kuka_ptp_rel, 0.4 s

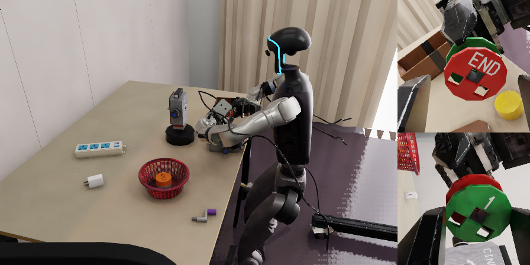R joints -29 -64 48 4 -51 -46 -45, 231 -54 135, 23 96 14, 2 -15 99, 39. L joints -68 49 -81 14 -53 -44 -49, 240 -19 140, -21 -97 -14, -85 25 -46, 56. Camera -97 1120 756, 32 -80 -51, -93 -37 0

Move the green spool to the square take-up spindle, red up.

R: GRIP(0.0)
L: PTP_REL {A1 -0.24, A2 -0.59, A3 -0.12, A4 -0.48, A5 0.72, A6 0.71, A7 1.16}
L: GRIP(55.1)
